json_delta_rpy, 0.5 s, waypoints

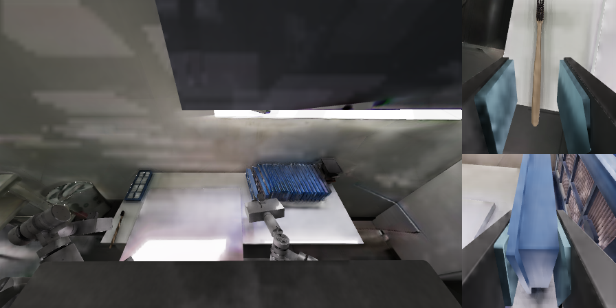R 480 -124 65, 86 13 -50, 15 -99 0, 17. L 329 537 104, 42 6 -91, 17 -99 1, 25. Base. Camera 72 2 775, 71 0 -70, 0 -100 -1

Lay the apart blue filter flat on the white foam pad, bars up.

{"right": {"position": {"x": 1.0, "y": -1.6, "z": 0.0}, "rotation": {"roll": -0.2, "pitch": 0.0, "yaw": 0.1}, "grip": 0.00}, "left": {"rotation": {"roll": 0.0, "pitch": 0.1, "yaw": 0.0}, "grip": 0.30}}
